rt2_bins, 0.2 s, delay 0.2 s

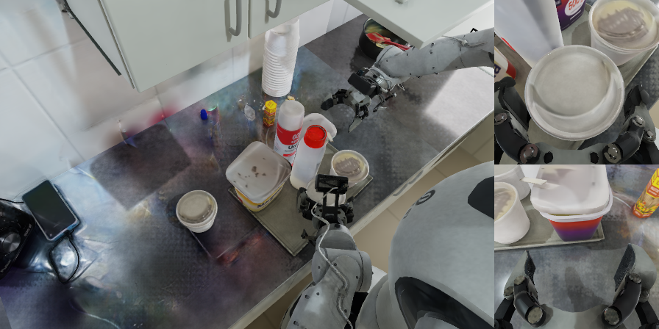R 432 -263 65, 11 92 -37, 99 -12 0, 108. L 293 -48 56, 58 -66 -47, -75 -66 0, 120. Camera 169 358 820, 37 -37 -85, -69 -72 1

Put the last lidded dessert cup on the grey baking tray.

0 128 128 128 128 128 128 26 128 128 128 128 128 128 0
